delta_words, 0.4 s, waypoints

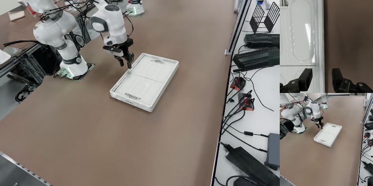R -168 650 820, 0 100 0, -87 0 48, 38. Camera 744, -9 75 66, 99 12 0

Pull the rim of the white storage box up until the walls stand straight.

R right 5 down 39 away 3 tipaway 0 open 1
